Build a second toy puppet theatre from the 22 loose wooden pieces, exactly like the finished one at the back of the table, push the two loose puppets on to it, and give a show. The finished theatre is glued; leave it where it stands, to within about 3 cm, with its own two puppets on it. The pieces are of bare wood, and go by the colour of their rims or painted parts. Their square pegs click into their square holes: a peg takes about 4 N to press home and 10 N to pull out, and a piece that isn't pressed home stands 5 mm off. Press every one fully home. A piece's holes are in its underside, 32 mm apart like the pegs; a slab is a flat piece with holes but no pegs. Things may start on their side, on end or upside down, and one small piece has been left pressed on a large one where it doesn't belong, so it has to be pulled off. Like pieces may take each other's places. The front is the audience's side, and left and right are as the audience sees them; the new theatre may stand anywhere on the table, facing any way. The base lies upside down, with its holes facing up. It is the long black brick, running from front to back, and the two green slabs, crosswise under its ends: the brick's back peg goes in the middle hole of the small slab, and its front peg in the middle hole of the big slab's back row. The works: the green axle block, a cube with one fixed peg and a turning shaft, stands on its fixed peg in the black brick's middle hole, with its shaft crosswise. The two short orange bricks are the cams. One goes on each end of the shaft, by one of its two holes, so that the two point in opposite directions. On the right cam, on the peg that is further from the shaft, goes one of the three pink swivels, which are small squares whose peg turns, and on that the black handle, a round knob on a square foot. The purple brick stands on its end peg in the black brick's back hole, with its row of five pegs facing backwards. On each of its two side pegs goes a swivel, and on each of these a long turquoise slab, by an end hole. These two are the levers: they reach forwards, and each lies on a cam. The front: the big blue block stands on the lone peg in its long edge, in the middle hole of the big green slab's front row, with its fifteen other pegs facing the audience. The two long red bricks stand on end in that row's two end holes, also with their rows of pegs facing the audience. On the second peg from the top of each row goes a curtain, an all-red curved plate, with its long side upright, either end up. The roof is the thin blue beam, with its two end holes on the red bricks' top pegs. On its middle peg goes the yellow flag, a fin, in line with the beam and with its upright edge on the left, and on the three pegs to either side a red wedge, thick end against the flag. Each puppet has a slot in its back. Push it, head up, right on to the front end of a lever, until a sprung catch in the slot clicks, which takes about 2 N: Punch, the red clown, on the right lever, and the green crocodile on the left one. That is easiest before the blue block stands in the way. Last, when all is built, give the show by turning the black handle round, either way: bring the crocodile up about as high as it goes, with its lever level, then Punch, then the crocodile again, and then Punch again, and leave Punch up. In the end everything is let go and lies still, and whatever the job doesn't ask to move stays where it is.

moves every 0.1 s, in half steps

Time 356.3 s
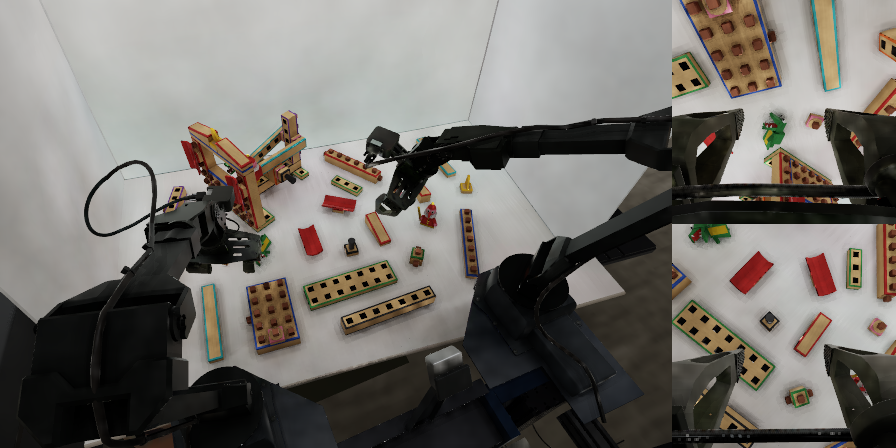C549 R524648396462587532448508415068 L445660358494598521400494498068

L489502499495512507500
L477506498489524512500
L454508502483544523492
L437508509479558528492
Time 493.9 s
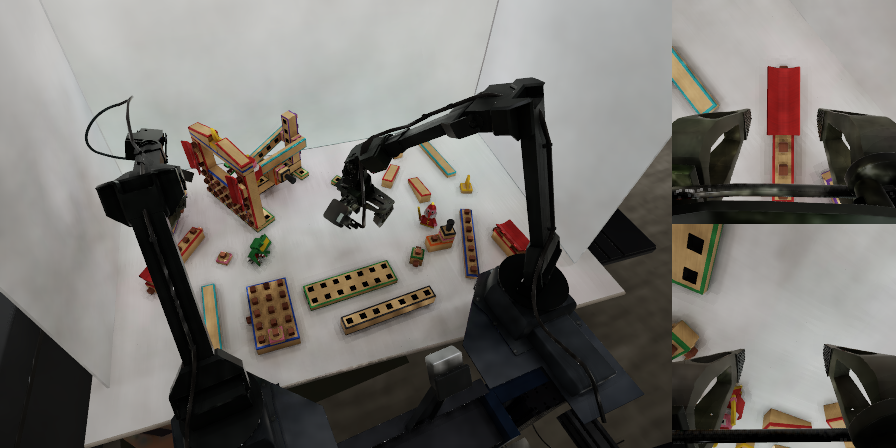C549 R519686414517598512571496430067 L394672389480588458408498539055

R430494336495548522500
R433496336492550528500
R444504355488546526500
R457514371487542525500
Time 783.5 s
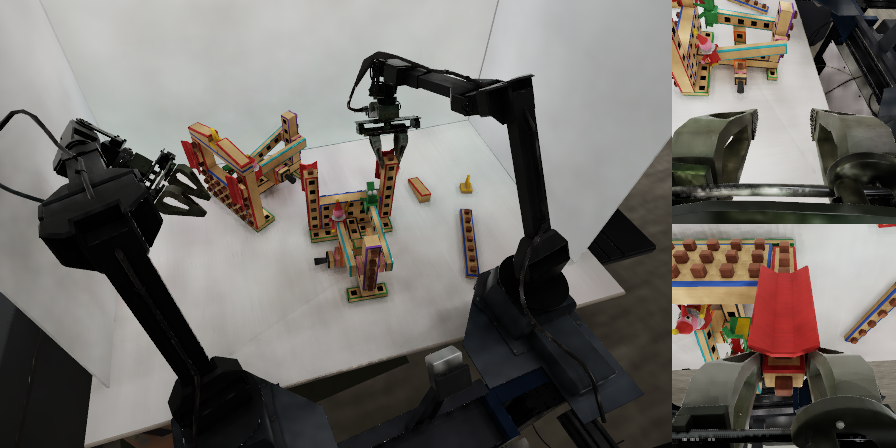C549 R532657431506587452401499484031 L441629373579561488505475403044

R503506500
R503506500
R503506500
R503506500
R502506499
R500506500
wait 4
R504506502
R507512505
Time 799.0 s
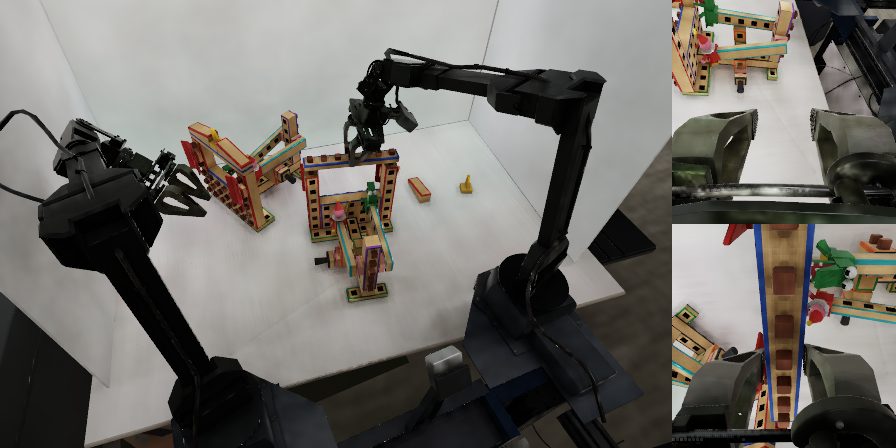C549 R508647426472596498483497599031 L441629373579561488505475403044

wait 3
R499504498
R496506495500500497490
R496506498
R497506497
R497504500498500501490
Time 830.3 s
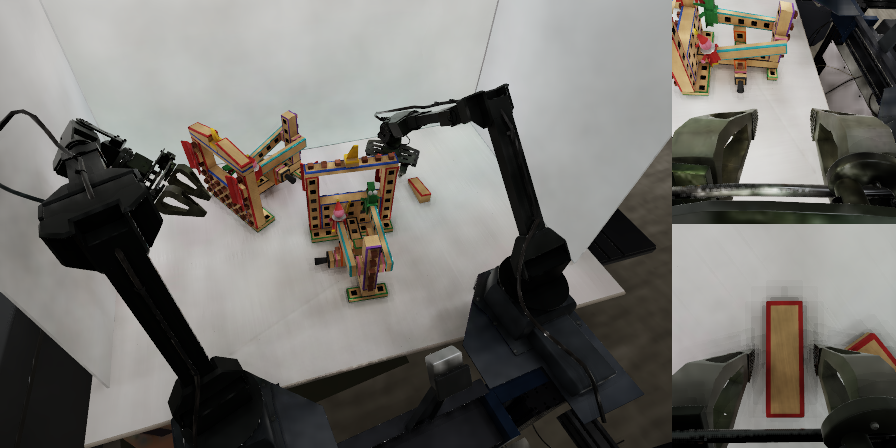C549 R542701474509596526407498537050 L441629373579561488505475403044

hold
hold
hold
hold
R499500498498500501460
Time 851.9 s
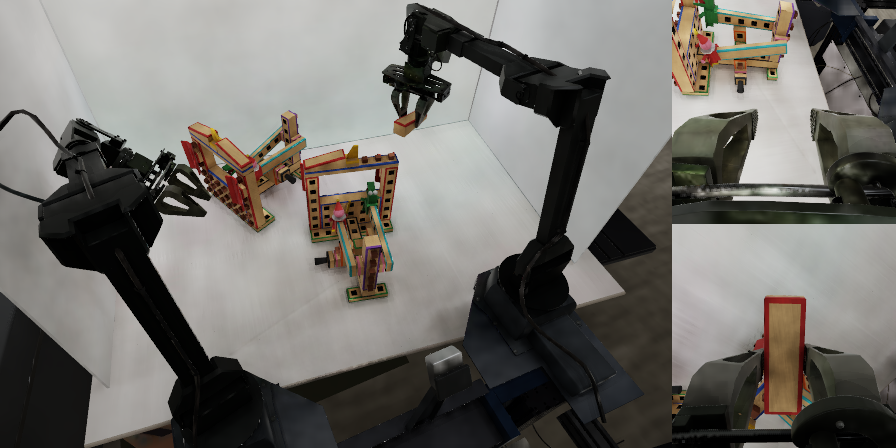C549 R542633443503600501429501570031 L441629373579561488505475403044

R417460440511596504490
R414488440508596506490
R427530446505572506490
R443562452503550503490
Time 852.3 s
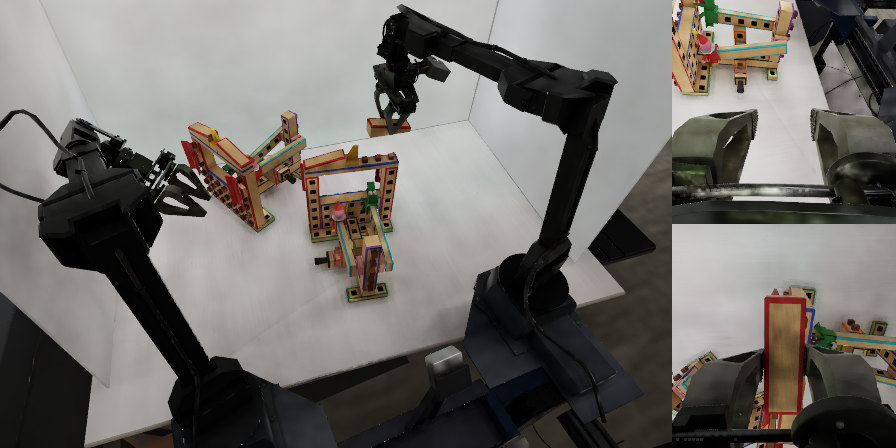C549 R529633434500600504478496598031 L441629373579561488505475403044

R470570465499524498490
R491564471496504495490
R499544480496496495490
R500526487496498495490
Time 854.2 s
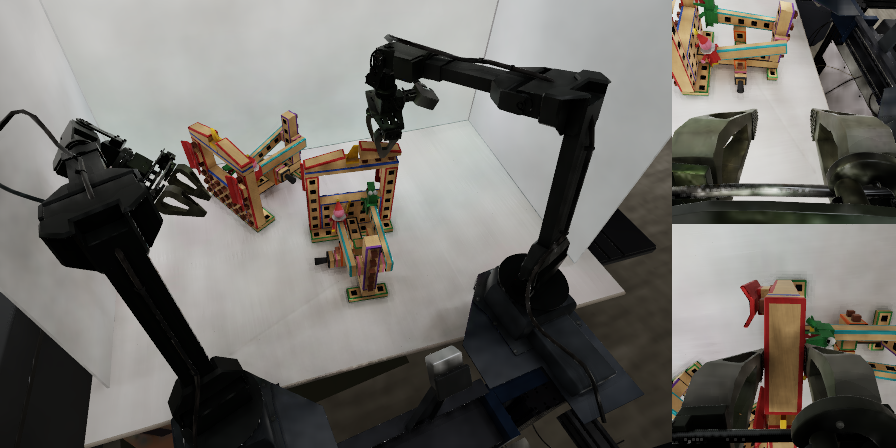C549 R525643429502600502483499599031 L441629373579561488505475403044

R497504500
R496504501
R497504500
R497504500
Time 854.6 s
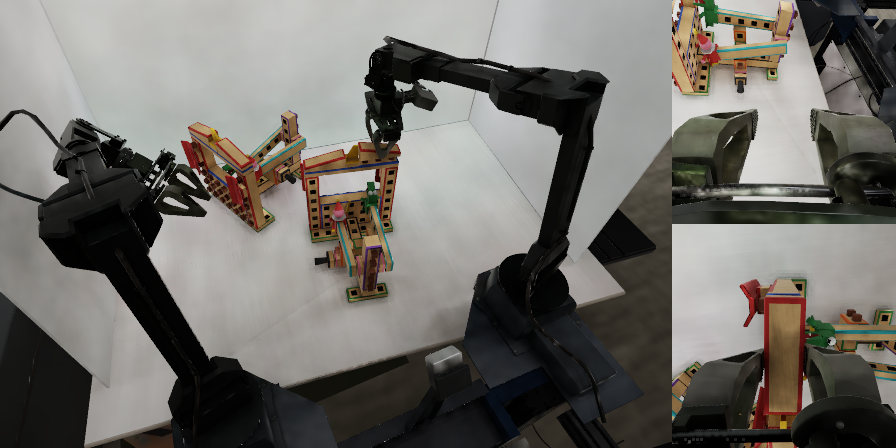C549 R525644429502600502483499599031 L441629373579561488505475403044

hold
hold
hold
hold
R500502500
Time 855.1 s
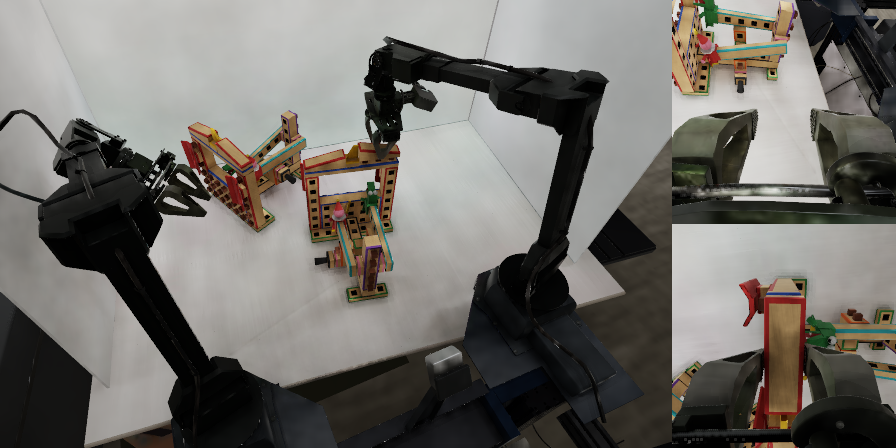C549 R525644429502600502483499599031 L441629373579561488505475403044

R500504500
hold
R501504502
R500504500
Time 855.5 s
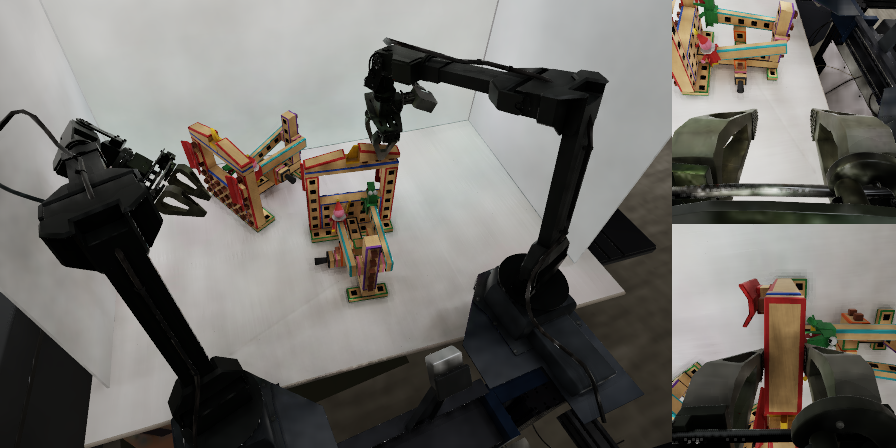C549 R525645429502600502484499599031 L441629373579561488505475403044

R501504502
R501504502
R500504500
R501504502
R501506502
R500508500
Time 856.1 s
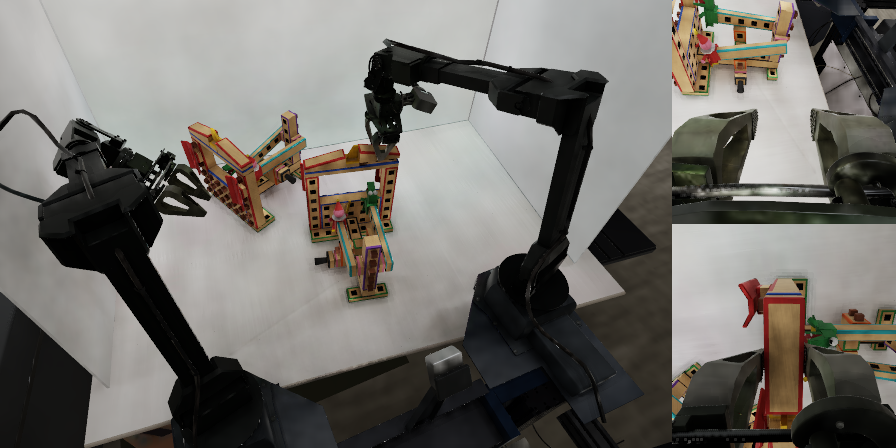C549 R524645429502600502484498599031 L441629373579561488505475403044

R500506500
hold
hold
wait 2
R502506499500498500490
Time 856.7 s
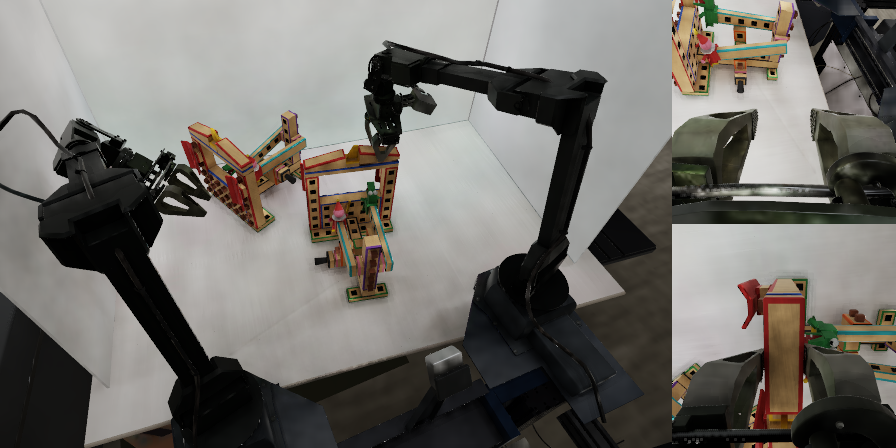C549 R524646429502600502483499599031 L441629373579561488505475403044

R502516496
R502518496497498497490
R503522495
R505528493495498494490
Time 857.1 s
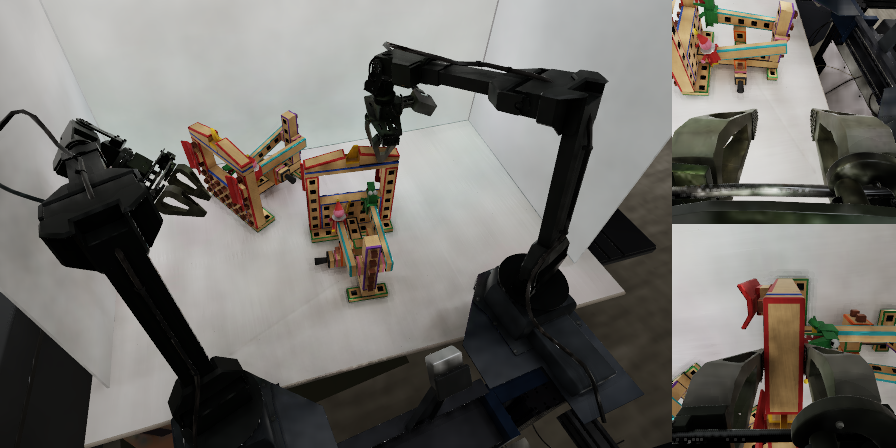C549 R524646429501600502483498599031 L441629373579561488505475403044

R506532492493498495490
R506532492493498495490
R508534491492498494490
R509532489492500494490
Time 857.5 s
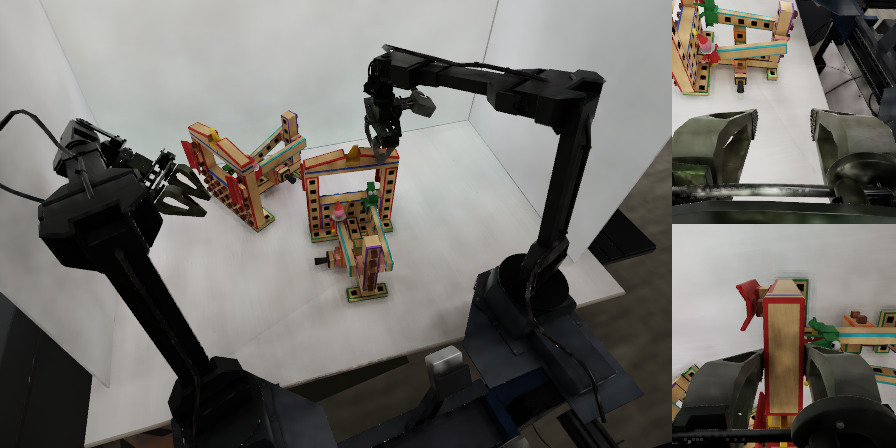C549 R525648429502600502483498599031 L441629373579561488505475403044

R508536488492498494490
R510536487492498494490
R508534488492498494490
R508536488491498492490
R508536488491498492490
R506522492493500495490
R502510496499498498490
R500502500
R498496501501498502490
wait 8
R500500500500500500514
R497500500500500500514
R499500498500500500512
hold
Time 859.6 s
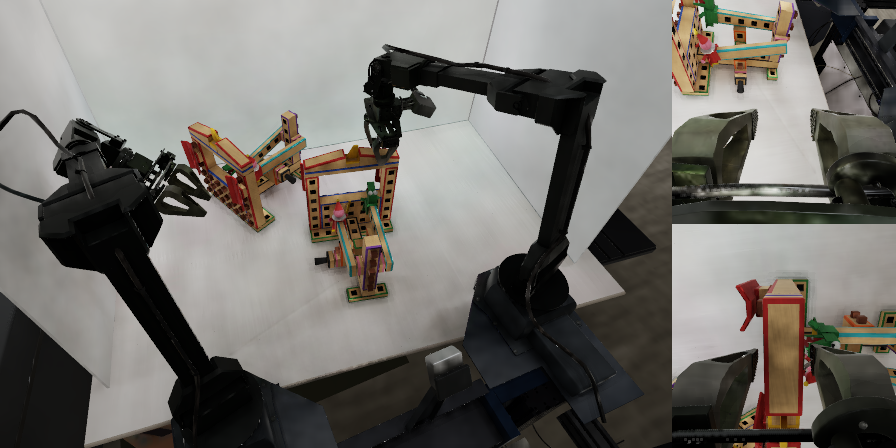C549 R525648429502600502483498599044 L441629373579561488505475403044

hold
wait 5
R502480496499500498500 L505510503518510500500
R505460493497500497500 L511518509537518500500
R497434497500500503500 L522532510561536500496
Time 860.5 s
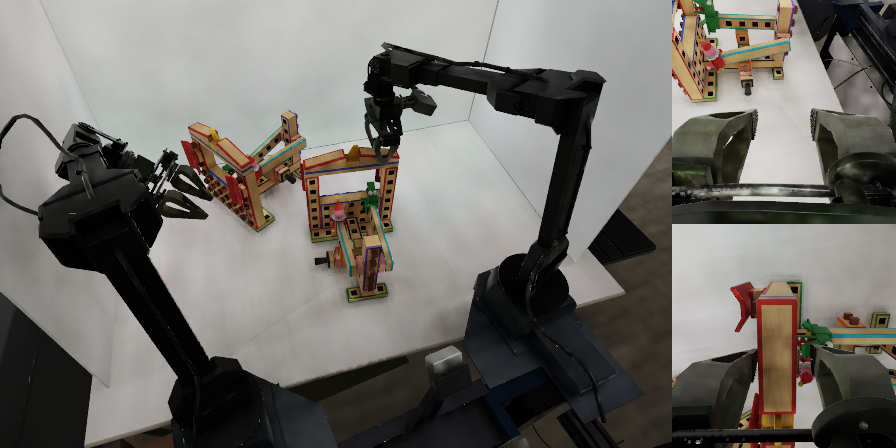C549 R525646427504600500483501599044 L441632374578562491496490401043

R490418501505500512500 L532540509578548502500
R457428505505500530508 L540554510590560504493
R430444510504498544507 L543562510596566504495
R422492514504500544507 L543570510596568502500
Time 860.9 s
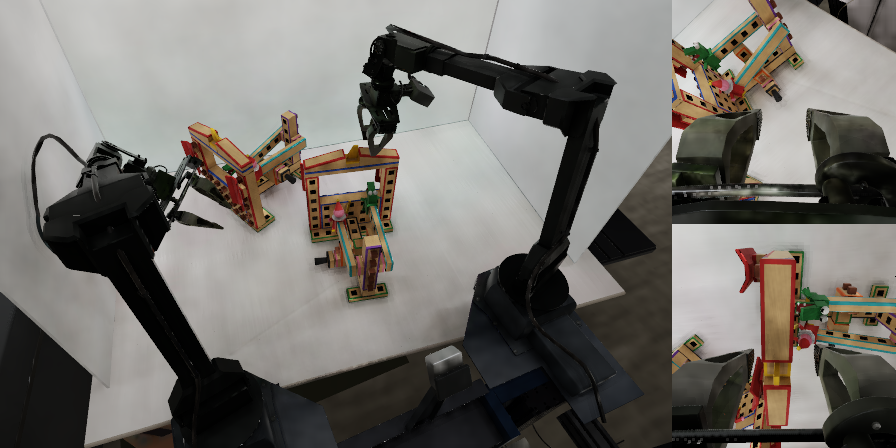C549 R517637426488599500481498598052 L447642375575566498459544420036

R431526515504506541500 L542576509592568500500
R454560505500506524500 L540582510591568498500
R472578498497504508500 L540588513587568497500
R483576493 L541588514588566495500
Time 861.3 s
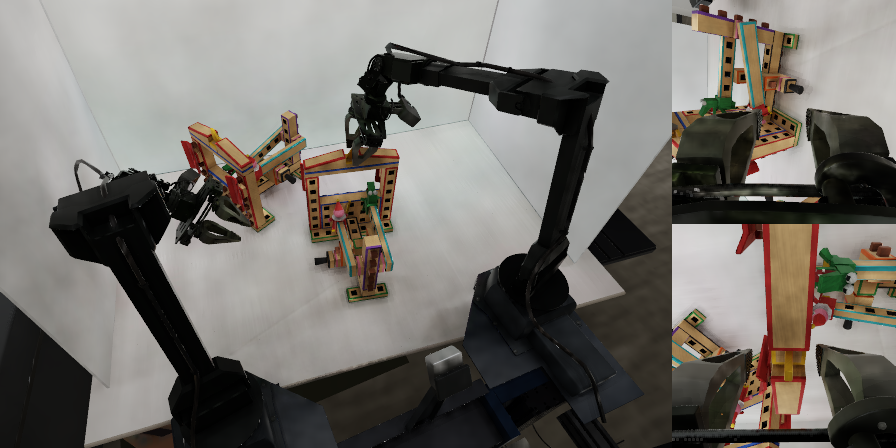C549 R509647427475597500484496599054 L453657378576565504436575482036

R489568491496500498500 L544586515590566494500
R495542491 L543582516591564495500
R500520494496498498500 L543576516594564496500
R502506499 L544572517595562497500
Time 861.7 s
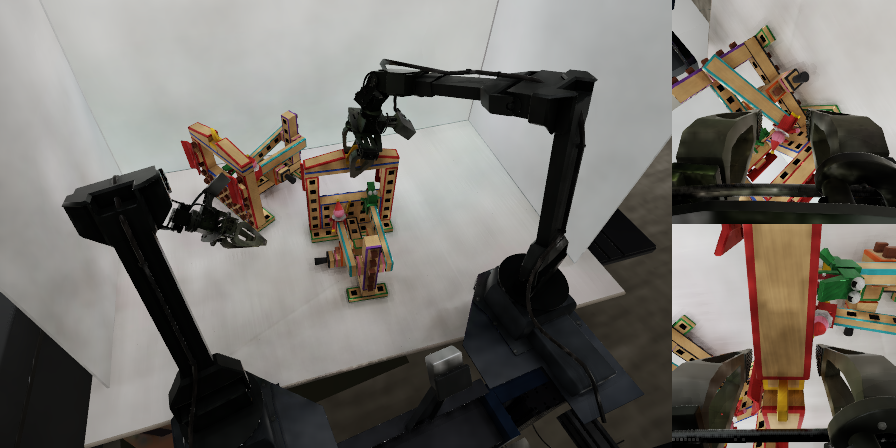C549 R508653426476597499484497599054 L459671382580560509446564554036

L545570519595560497500
L554572520594556498500
L561574519594552501500
L572572520575540501500
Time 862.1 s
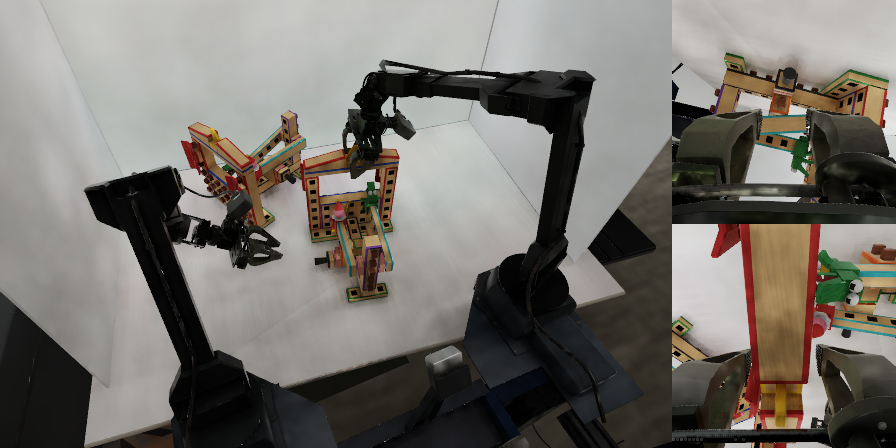C549 R508654426476597498483498599054 L468683387583554514473516595036

R498498504 L581570517558532500500
R498496504 L572554510530516498500
R500498503 L558538506510502497500
R500498503 L530518504
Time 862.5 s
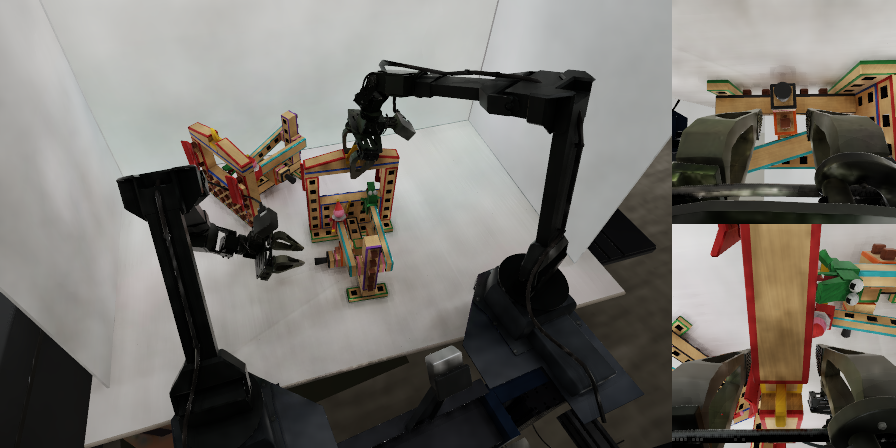C549 R508654425476597498483498599054 L480691390585550516483497599036

L511510498
L505504493
L505502493
L503502492
L502502493
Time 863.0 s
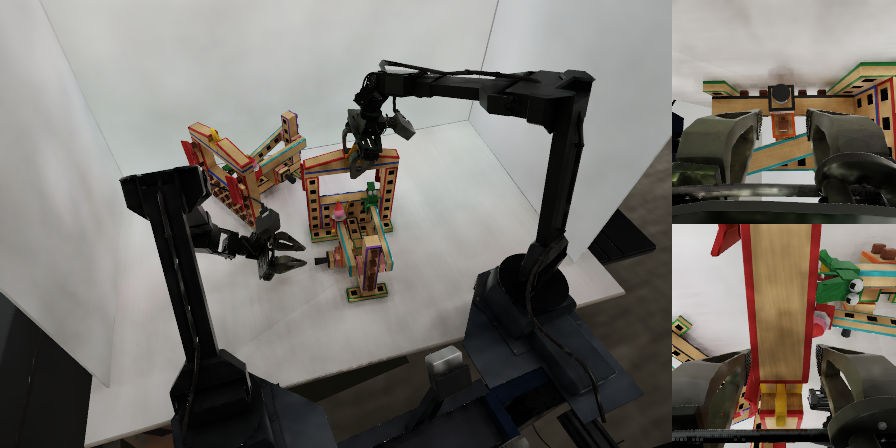C549 R508654426476597498483498599054 L480692390585550517482498598036

L502502493
L502502496
hold
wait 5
L517508501500502500500
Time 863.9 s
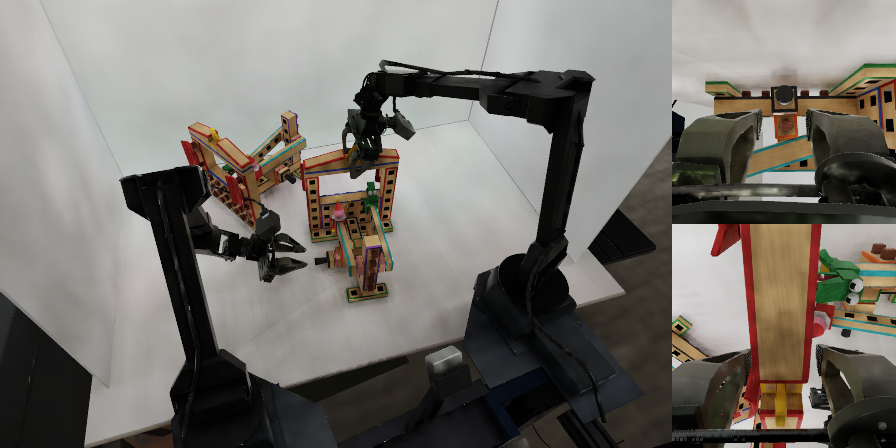C549 R508654425476597498483498599054 L481692389585550517482498598036

L534518503
R498500501500500500460 L546524505498504501500
R498498501500500500460 L551526507
R500500500500500500460 L542524512
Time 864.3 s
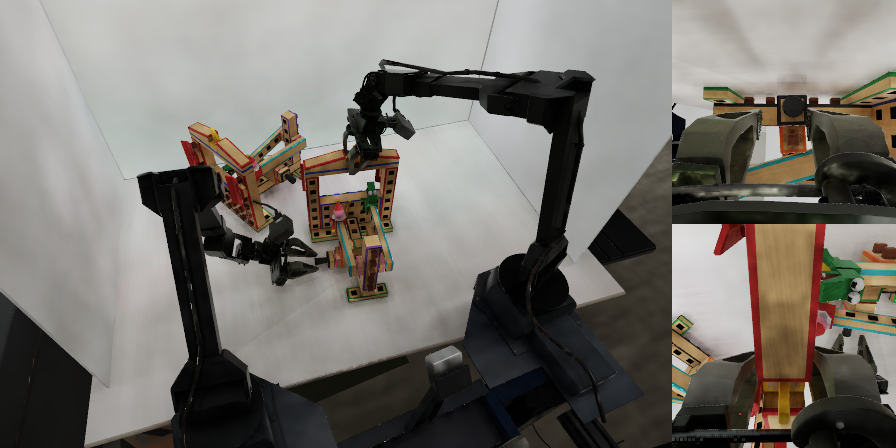C549 R508654426476597498483498599031 L488697389586550514484500599036

R500500500500500500470 L534520518
R500500500500502500470 L517510517503498500500
R500500500500500500470 L505502515
L498498513
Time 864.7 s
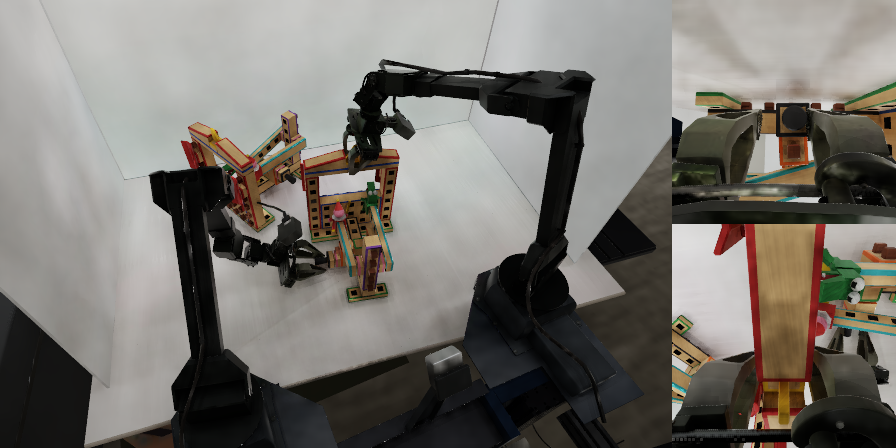C549 R508654426476597498483498599031 L492699389586550514484500599036

L498498513
L496498511
L498498513
L497498508
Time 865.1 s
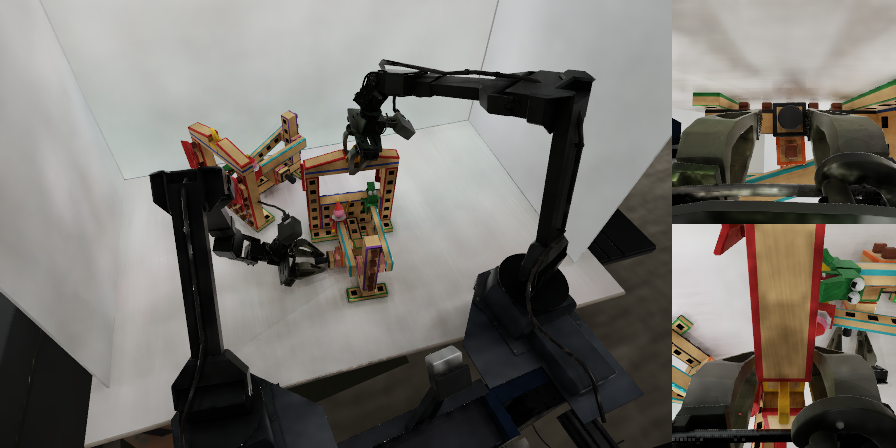C549 R508654426476597498483498599031 L492699390586550515484499599036

L500498506
hold
hold
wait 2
L498498501500500500464
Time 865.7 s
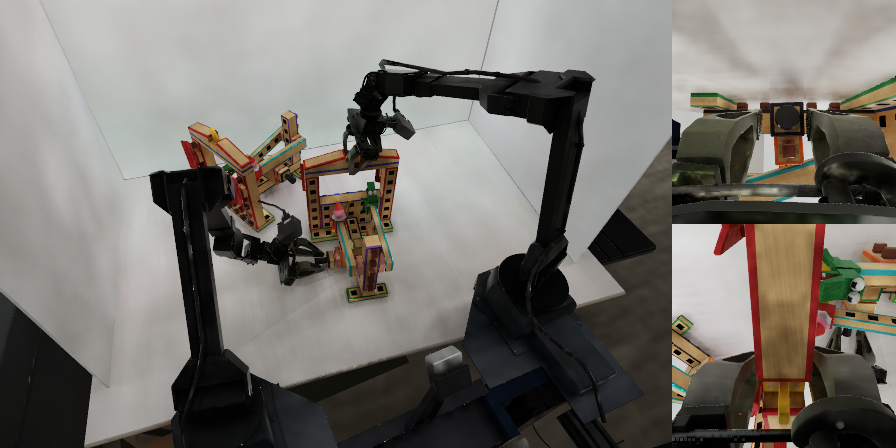C549 R508654426476597498483498599031 L491699390585550515483499599036

L500500500500500500464
L500498503500498500478
L500498500500498500483
L500498500500500500483
L500500500500500500483
L500500494
L499502490501498502490
